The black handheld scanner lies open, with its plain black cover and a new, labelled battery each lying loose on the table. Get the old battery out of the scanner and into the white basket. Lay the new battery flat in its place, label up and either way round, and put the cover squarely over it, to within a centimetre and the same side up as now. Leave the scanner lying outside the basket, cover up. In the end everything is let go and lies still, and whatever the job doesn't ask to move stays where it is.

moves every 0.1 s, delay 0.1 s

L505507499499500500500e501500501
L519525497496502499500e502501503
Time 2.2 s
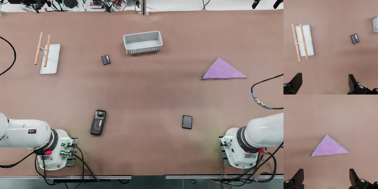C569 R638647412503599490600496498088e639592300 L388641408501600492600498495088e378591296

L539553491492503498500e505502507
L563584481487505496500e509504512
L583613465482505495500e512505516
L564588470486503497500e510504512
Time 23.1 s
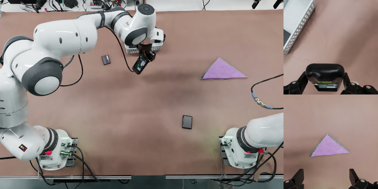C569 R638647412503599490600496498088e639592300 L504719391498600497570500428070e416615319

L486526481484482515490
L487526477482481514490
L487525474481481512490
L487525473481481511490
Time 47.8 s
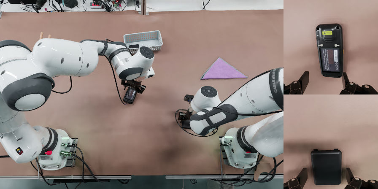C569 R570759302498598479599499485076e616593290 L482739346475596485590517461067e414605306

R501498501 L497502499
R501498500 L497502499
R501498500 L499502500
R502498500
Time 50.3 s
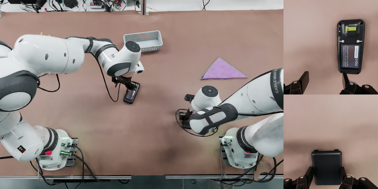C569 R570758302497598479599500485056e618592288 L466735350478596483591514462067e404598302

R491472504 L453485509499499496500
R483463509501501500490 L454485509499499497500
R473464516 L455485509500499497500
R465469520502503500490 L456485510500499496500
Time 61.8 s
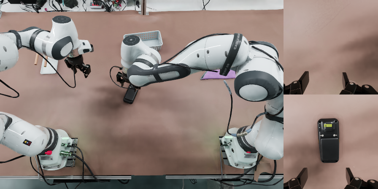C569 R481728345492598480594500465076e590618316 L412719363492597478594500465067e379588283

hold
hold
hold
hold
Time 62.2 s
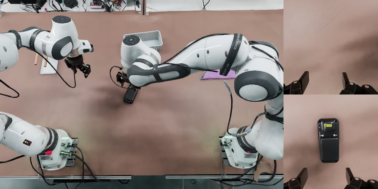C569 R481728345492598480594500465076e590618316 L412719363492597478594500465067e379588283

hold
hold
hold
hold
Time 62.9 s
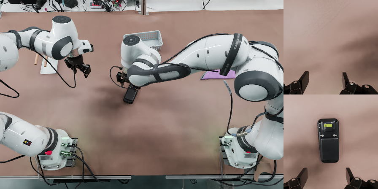C569 R481728345492598480594500465076e590618316 L412719363492597478594500465067e379588283

done
